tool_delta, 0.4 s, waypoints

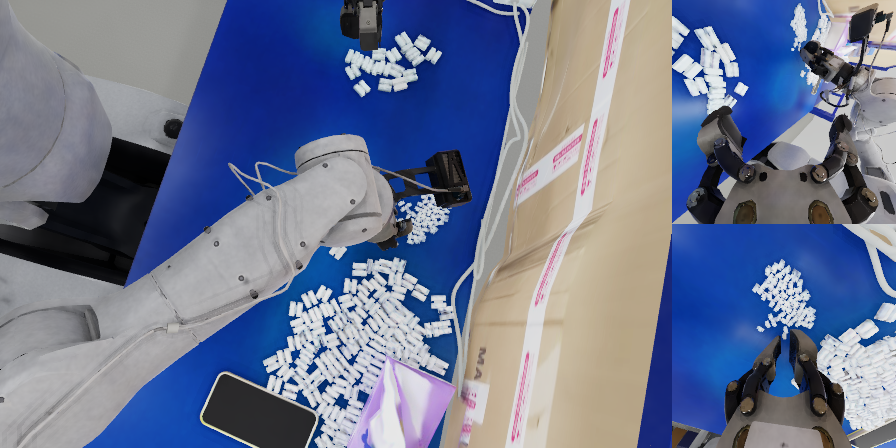R 82 773 164, 33 94 8, 23 1 -97, 11. L 40 678 384, 5 59 -81, 5 -81 -59, 120. Camera 790, 0 98 20, 100 0 0

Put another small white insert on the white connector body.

R497499505500500500499 L500500500500500500501
